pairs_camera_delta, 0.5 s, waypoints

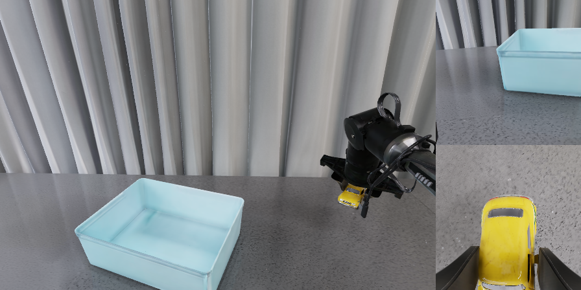R 321 106 591, 30 61 73, 72 36 -60, 43. L -302 262 294, 9 -32 94, 100 6 -7, 99. Camera 477, -1 -92 -39

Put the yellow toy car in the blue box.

R: position x=-155 y=-25 z=-18 rotation rx=+1.9 ry=-34.3 rz=-14.5 grip=-43
